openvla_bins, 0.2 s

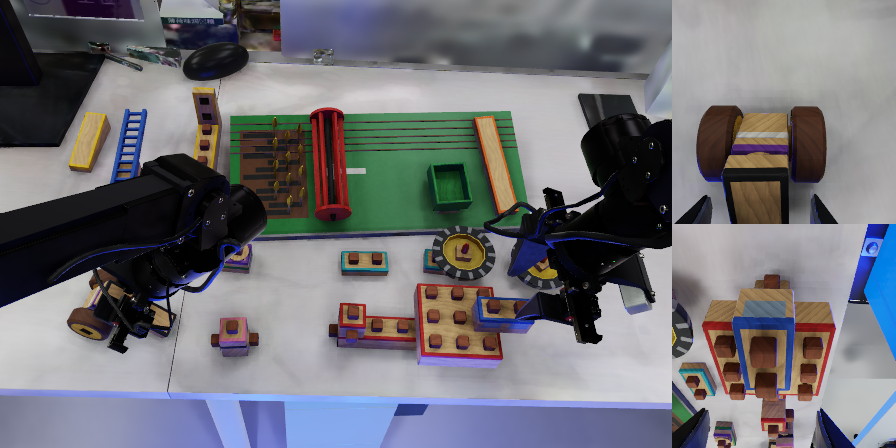R 202 75 646, -39 52 76, -2 82 -57, 51. L -253 82 694, -64 32 70, 22 -79 56, 47. Camera 700, 5 -57 -82

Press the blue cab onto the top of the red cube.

128 128 128 128 128 128 151 150 123 118 133 141 115 92
